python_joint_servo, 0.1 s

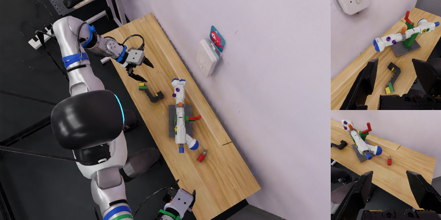R joints 18 -117 51 -22 73 -47 11, 203 -213 211, 63 54 -56, 65 -76 0, 60. L joints -39 109 -97 -17 -71 -38 -20, 201 231 210, 64 -52 -56, -64 -77 -1, 60. Camera 148 -161 1067, 8 26 -96, 95 -30 0
right.servo_j([0.315, -2.042, 0.886, -0.380, 1.273, -0.825, 0.194])
right.gripper.move(0.060)
left.servo_j([-0.677, 1.904, -1.694, -0.288, -1.241, -0.666, -0.344])
left.gripper.move(0.060)

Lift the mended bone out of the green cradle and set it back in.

finish()
